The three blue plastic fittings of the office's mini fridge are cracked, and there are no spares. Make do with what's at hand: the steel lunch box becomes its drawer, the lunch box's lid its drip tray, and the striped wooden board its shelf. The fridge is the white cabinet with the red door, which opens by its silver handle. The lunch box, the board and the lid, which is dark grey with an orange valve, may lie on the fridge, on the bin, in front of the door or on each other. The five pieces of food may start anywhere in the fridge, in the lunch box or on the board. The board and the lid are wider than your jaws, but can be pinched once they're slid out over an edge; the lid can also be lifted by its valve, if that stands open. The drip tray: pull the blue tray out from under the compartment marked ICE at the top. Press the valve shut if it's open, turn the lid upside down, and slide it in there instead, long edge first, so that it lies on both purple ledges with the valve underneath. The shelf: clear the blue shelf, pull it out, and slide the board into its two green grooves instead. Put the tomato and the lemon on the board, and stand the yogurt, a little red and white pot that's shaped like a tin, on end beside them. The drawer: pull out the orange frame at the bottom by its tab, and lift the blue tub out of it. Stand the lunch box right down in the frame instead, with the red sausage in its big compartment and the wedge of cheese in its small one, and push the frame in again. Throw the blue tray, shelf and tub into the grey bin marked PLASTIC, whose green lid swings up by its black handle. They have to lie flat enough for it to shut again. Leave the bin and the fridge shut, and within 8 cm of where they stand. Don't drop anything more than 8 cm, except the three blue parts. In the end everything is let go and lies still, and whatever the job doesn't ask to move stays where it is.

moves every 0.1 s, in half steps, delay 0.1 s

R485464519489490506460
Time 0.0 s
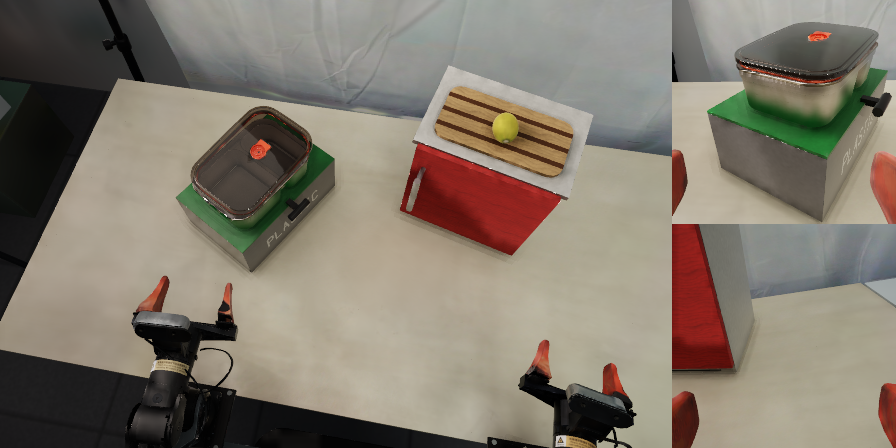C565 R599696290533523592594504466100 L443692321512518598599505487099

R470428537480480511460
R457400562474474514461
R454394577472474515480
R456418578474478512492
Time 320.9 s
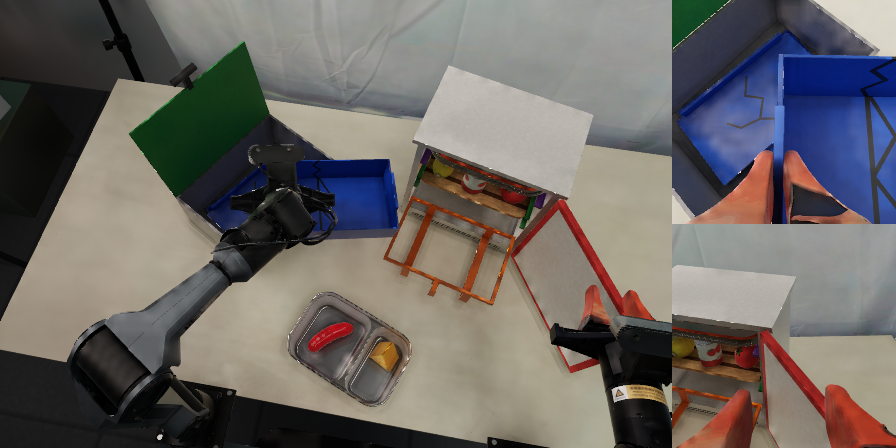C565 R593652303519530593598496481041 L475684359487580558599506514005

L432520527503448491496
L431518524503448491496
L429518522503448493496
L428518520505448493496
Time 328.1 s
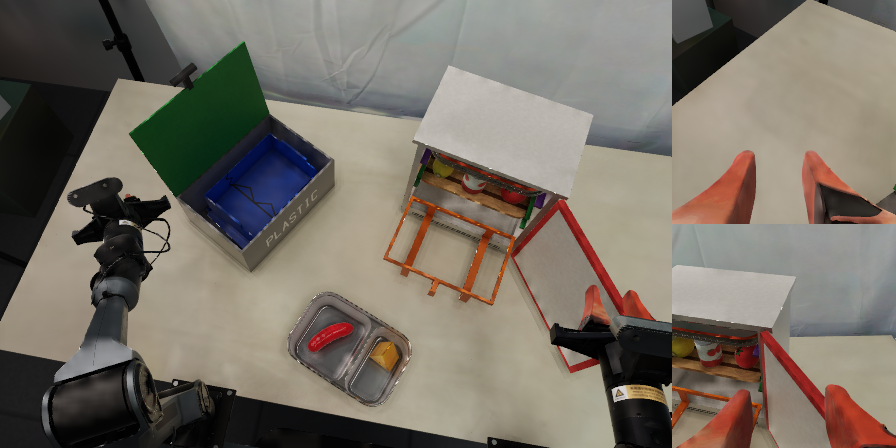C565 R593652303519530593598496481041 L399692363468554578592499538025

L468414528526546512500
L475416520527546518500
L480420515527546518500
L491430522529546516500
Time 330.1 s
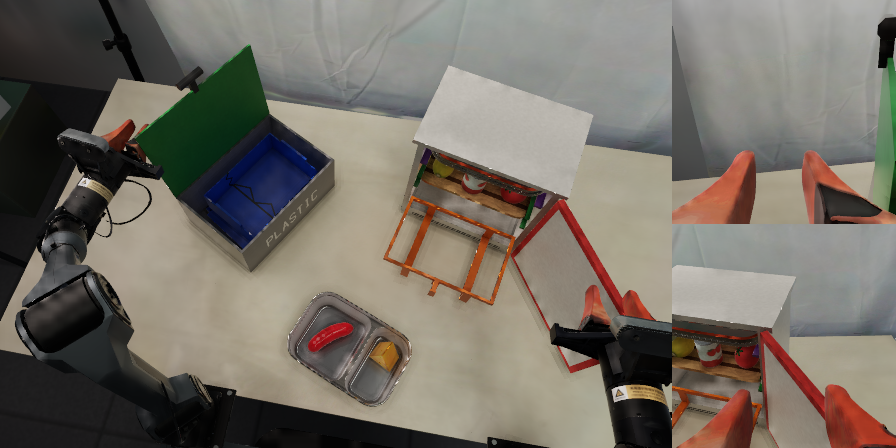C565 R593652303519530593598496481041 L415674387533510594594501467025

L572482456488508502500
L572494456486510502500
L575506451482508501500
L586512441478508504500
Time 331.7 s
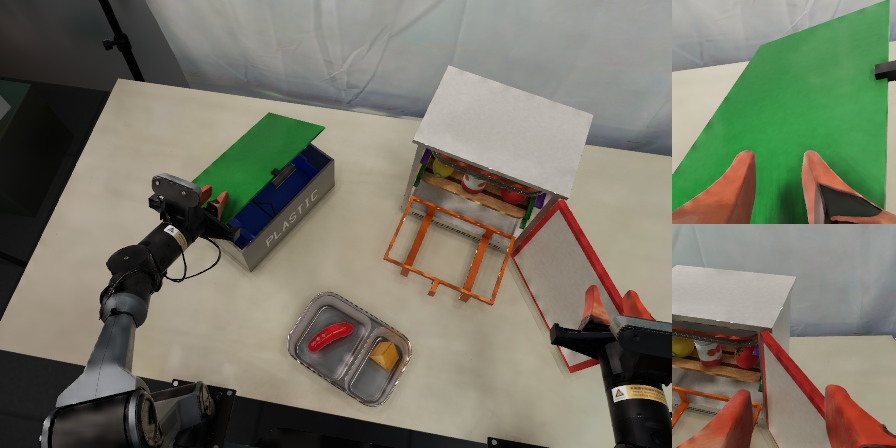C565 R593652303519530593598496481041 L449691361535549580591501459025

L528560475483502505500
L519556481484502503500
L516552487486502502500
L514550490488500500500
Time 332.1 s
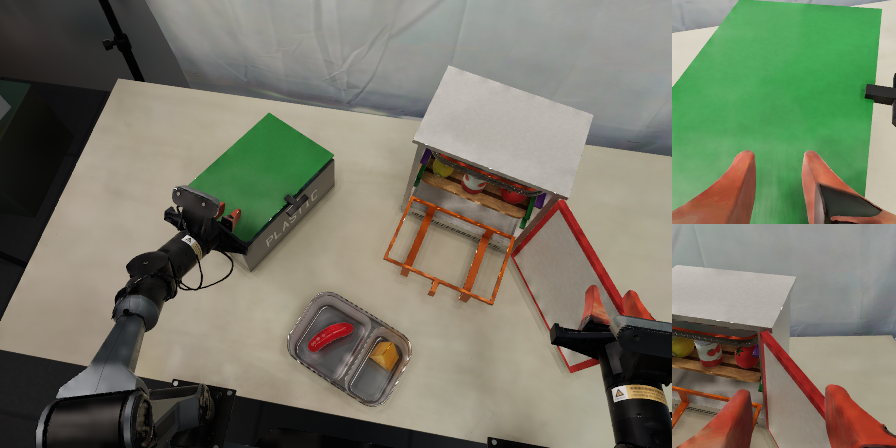C565 R593652303519530593598496481041 L453700358534557575591501458025

L513544490490500500500
L511536490492500499500
L509530492492500499500
L509526492494500499500
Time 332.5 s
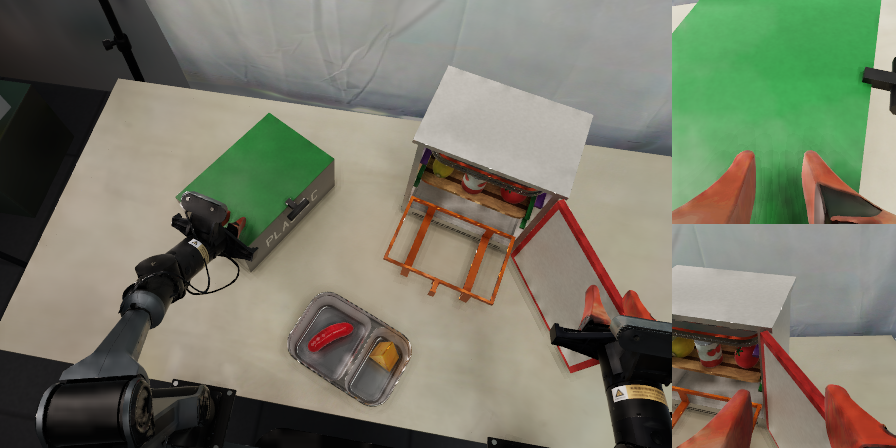C565 R593652303519530593598496481041 L454706357533561572591501458025

L509524492494500499500
L509524492494502499500
L509524492494502499500
L509520492
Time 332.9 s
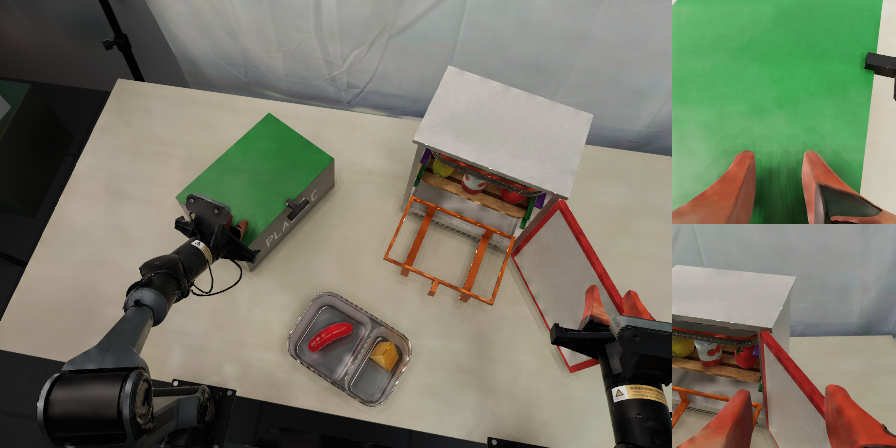C565 R593652303519530593598496481041 L454709357533563571590501457025

L507514493
L507508493
L505508493
L507508493
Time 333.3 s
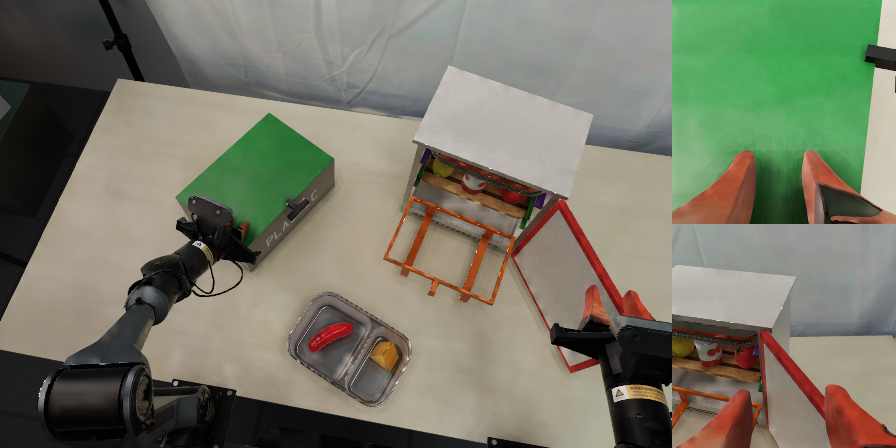C565 R593652303519530593598496481041 L454709357533563570590501457025

L507508493
L505508493
L505508493
L505506495
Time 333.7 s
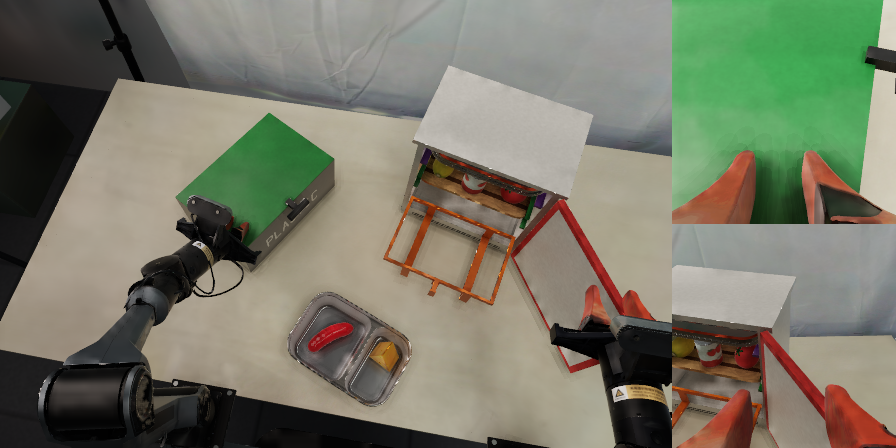C565 R593652303519530593598496481041 L454710357533563571591500458025

L505506495
L505506495
L503506495
L501506496
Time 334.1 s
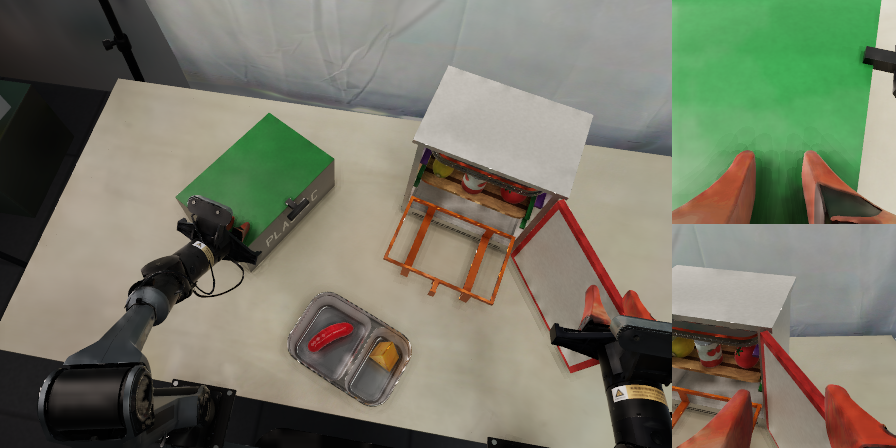C565 R593652303519530593598496481041 L455710356533563570591500458025

L501506496
L499504496
L499506496
L500482498498492488507
L500460498498482476507
L520436499505478469500
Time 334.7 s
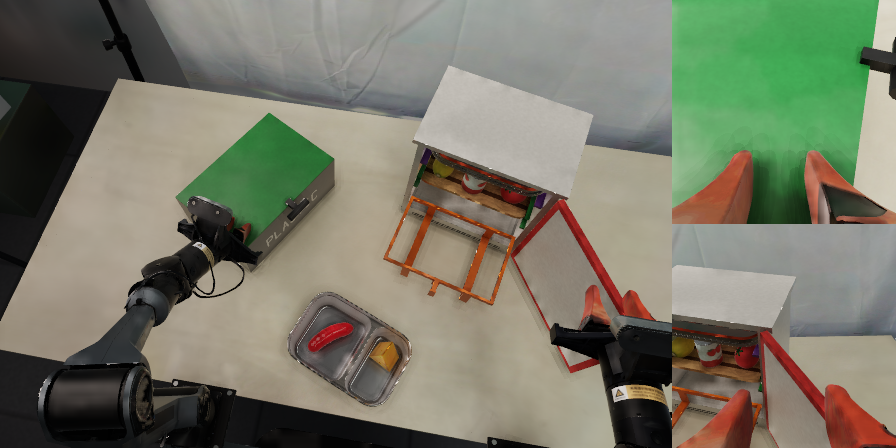C565 R593652303519530593598496481041 L455710355534563569592494460031

L537412504513478469500
L554428495513486482500
L558454484509490490500
L553472479504494497500
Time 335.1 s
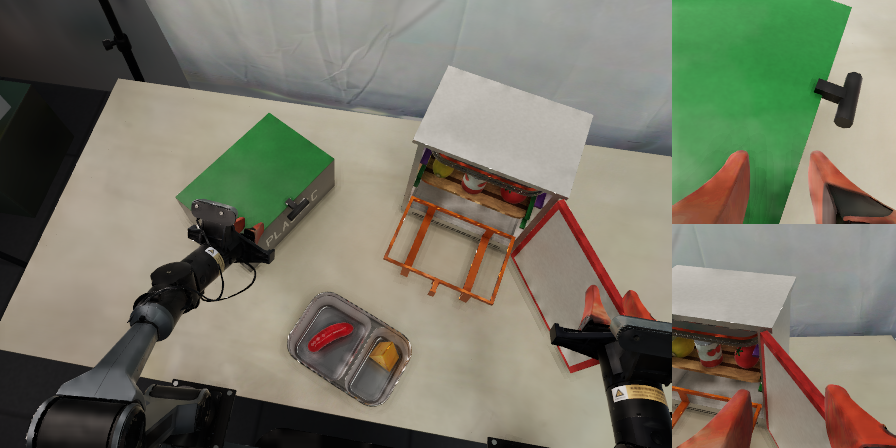C565 R593652303519530593598496481041 L465703352538558572592485464031

L547482468500496502500
L548486460501496504500
L545488456498498502500
L539488451499498504500
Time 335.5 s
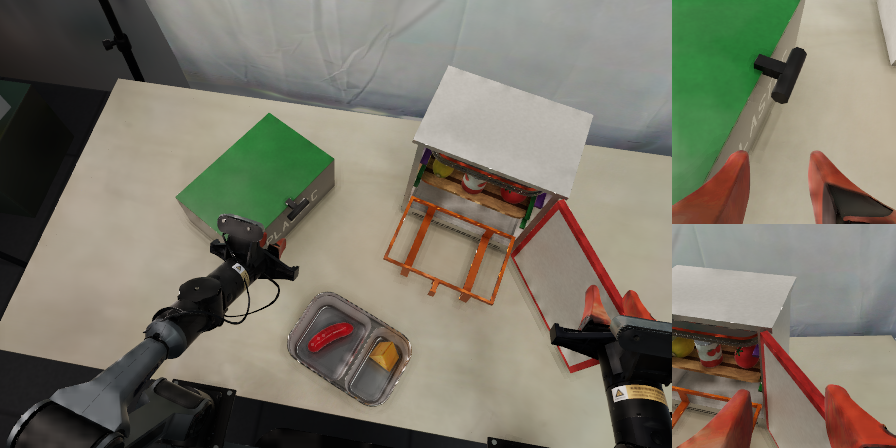C565 R593652303519530593598496481041 L475705343537562569591488461031

L536490447496498503500
L530490448496498503500
L530494446494500503500
L531498444490502504500
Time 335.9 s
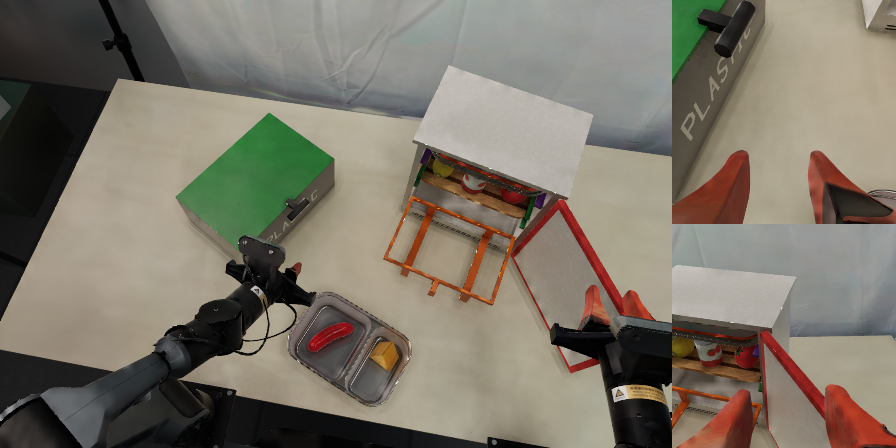C565 R593652303519530593598496481041 L481708332536567565590492458031

L533502440487502504500
L536502437485502505500
L543498438487504504500
L549494441487504504500
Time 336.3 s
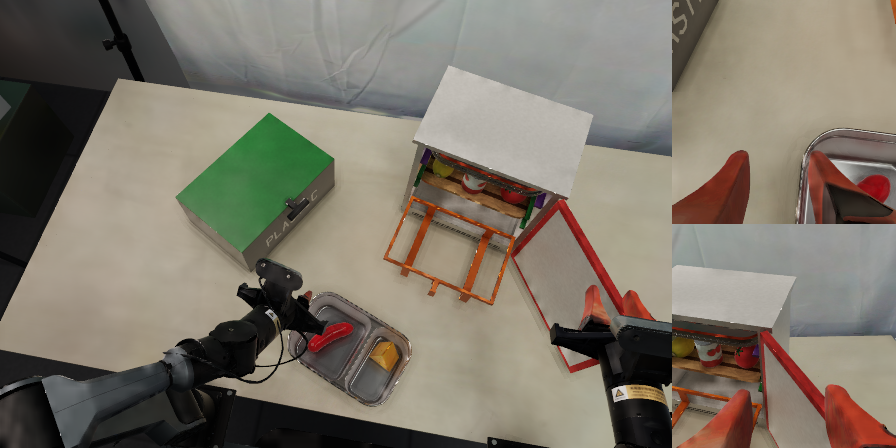C565 R593652303519530593598496481041 L486712320534576556589493454031

L555492442488504502500
L557490440490502502500
L559488440490500500500
L557486438492498499500
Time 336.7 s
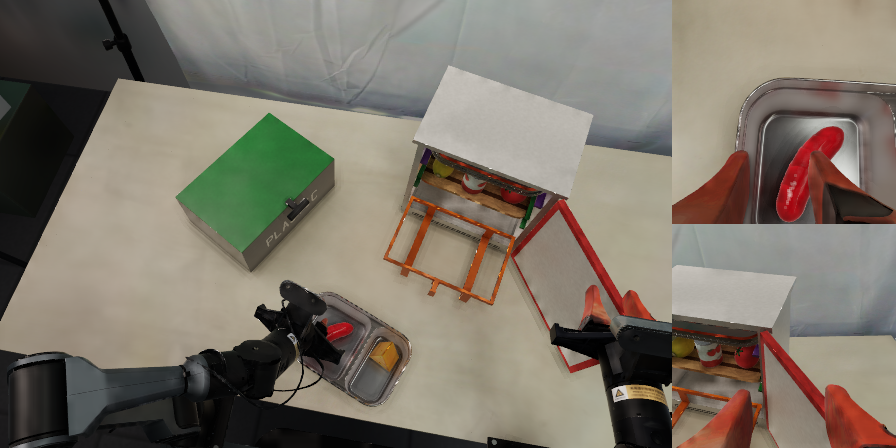C565 R593652303519530593598496481041 L494714308533581549586496449031

L554486434494498499500
L548486437494498499500
L536484458495496497500
L529482465497494496500
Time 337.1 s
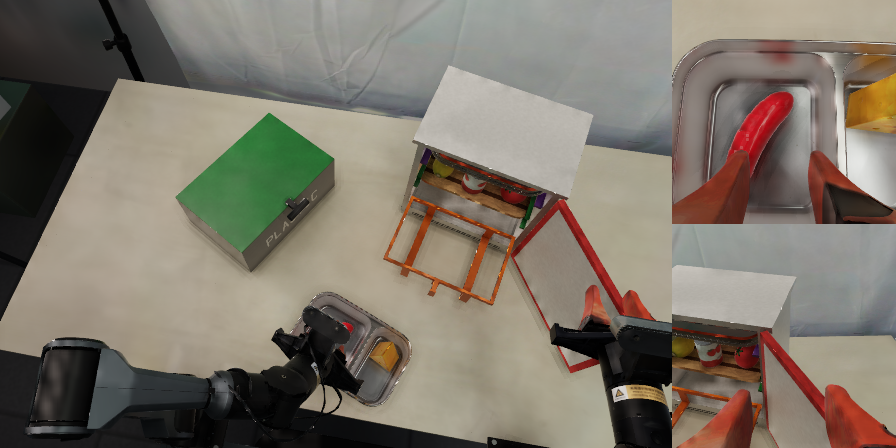C565 R593652303519530593598496481041 L500716297531584545584498446031

L525482466499494496500
L525482467499494496500
L524482472497494494500
L521482478497494494500
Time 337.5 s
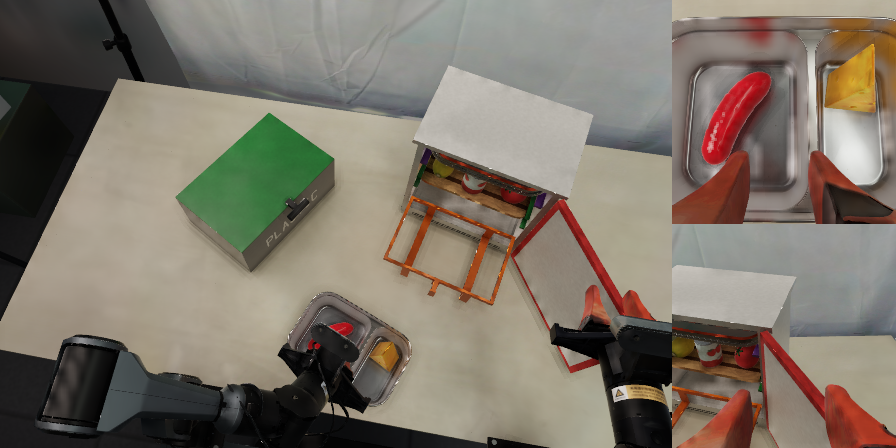C565 R593652303519530593598496481041 L502716292529585545584500445031

L519482481497494494500
L519482483499494494500
L520482485499494494500
L518482485499494492500
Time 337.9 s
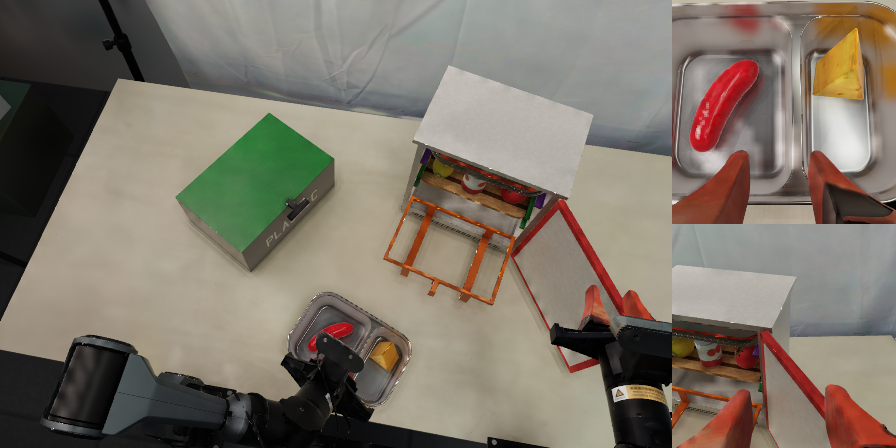C565 R593652303519530593598496481041 L503716288529585544583501445031

L518482487497494492500
L517480491497494492500
L516480497497494492500
L514480500499494492500
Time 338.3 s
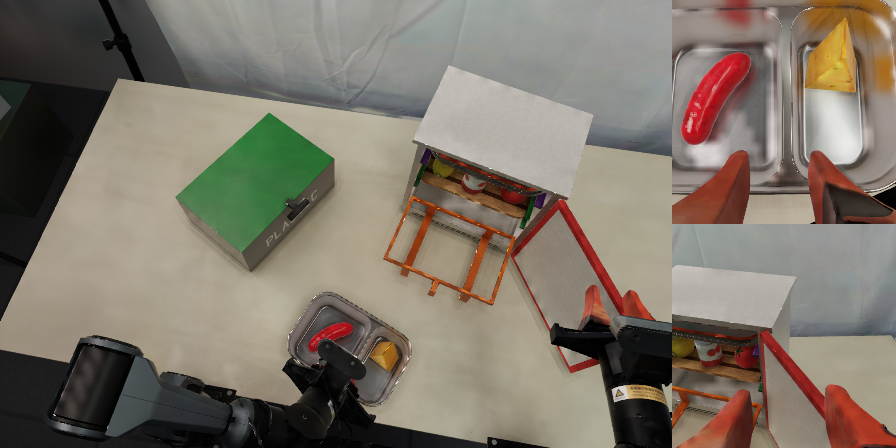C565 R593652303519530593598496481041 L504717286529585544583501444031

L514480502499494492500
L514480502499494492500
L514480502499494492500
L511484502499494494500
L506490501
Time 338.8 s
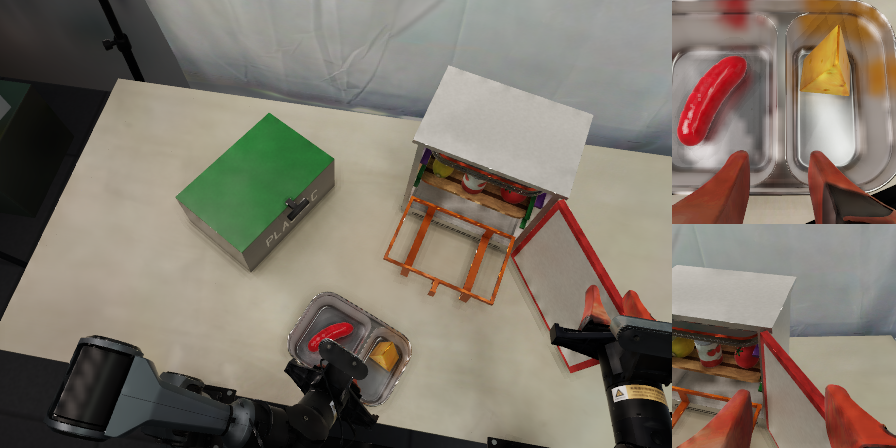C565 R593652303519530593598496481041 L505715286530585544584499445031

L502494502
L502496500
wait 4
L508524513
L518550525
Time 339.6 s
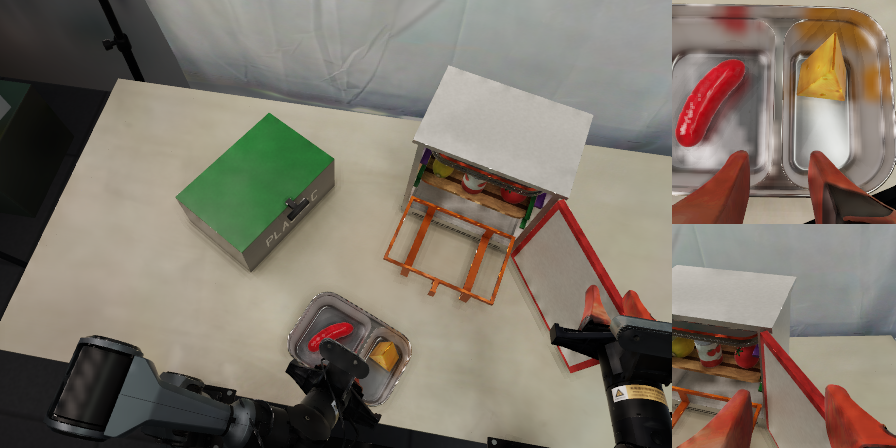C565 R593652303519530593598496481041 L506715287530584545585498447031

L524566533
L521562527
L516554524500506500500
L511546520
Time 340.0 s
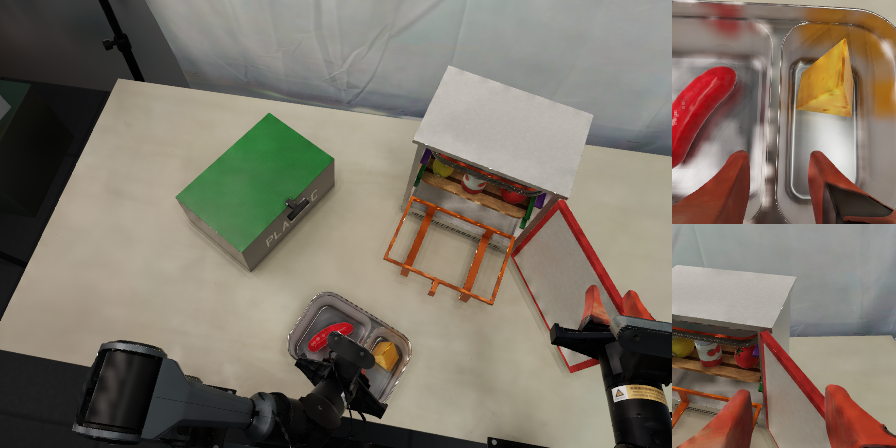C565 R593652303519530593598496481041 L509723291530584544585497448031

L509542519
L507538515
L504534512
L502530510
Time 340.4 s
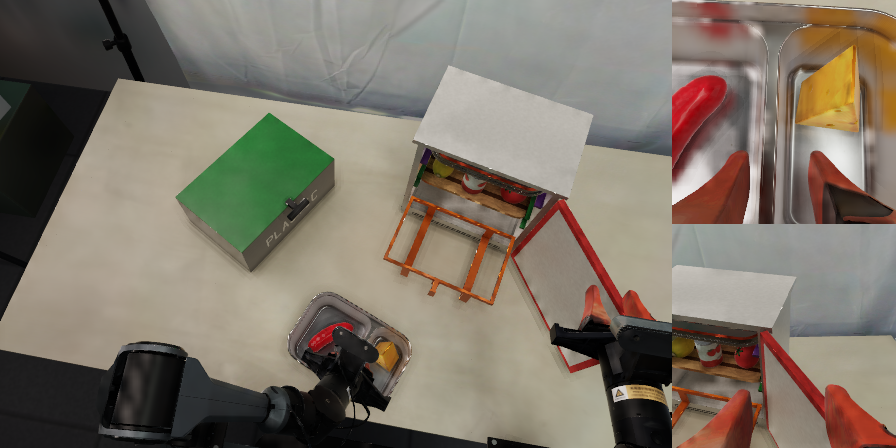C565 R593652303519530593598496481041 L511728294531584544585496448031

L501526508
L499526508
L499526508
L499524506
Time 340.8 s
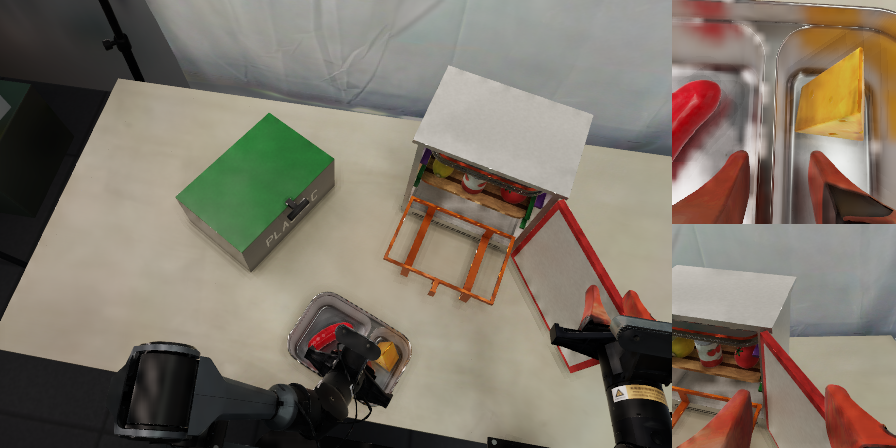C565 R593652303519530593598496481041 L513731295531584544585496448031

L496518503501504504500
L494514501
L494512501
L492512501501504504500
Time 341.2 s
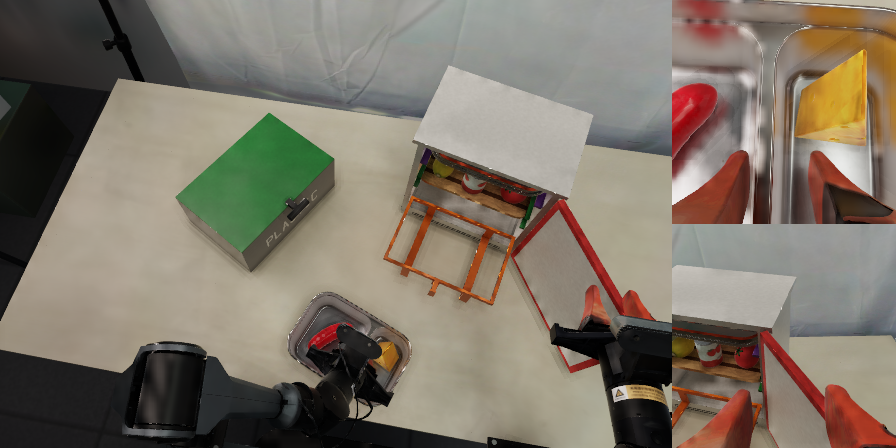C565 R593652303519530593598496481041 L513731296532584544585496447031

L492512501
L494510499
L498506498
hold
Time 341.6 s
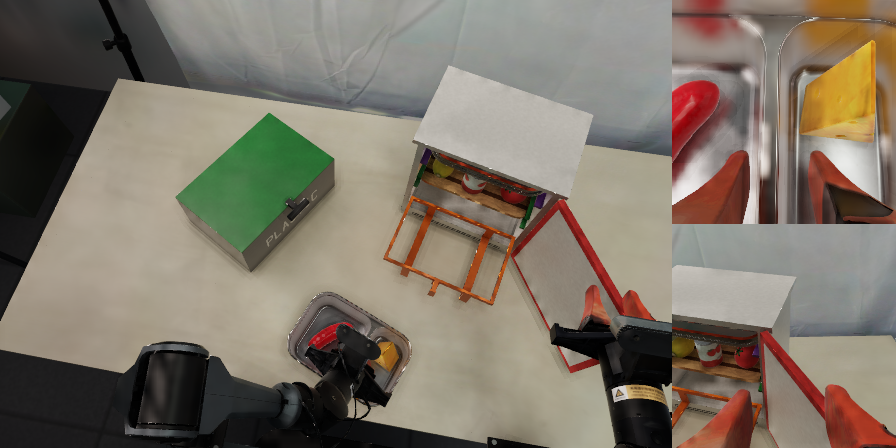C565 R593652303519530593598496481041 L512733296531584544584497446031

hold
hold
hold
L500500500500500500468
L500500500500500500468
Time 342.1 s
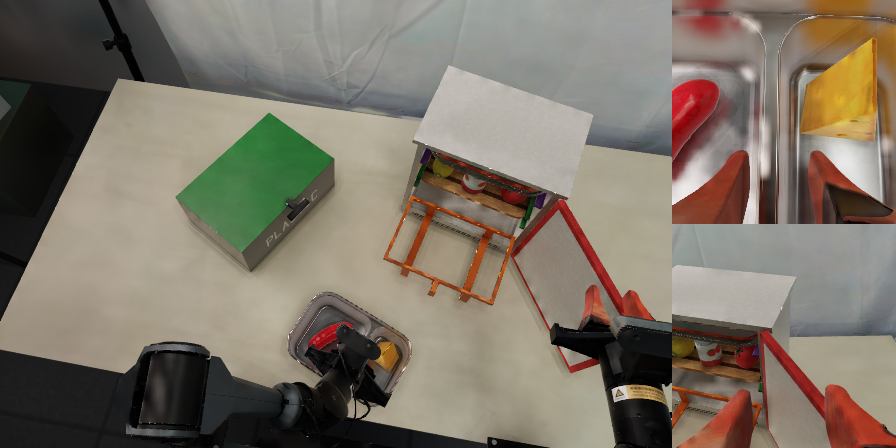C565 R593652303519530593598496481041 L512733296531584544584497446018

L500500500500500500482
L500500500500500500487
L500500500500500500487
L500500500500500500487
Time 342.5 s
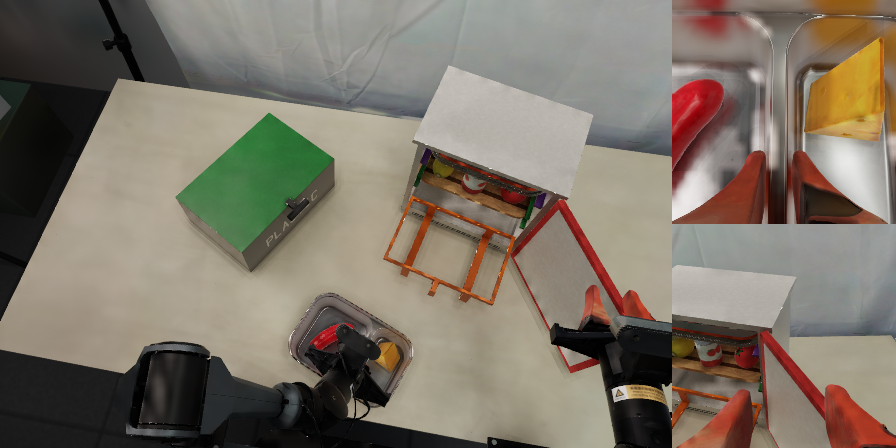C565 R593652303519530593598496481041 L512733296531584544584498446013

L516460510502498500490
L532420521504496499490
L559392541506490499490
L578380558506486499490
L586384567504488499490
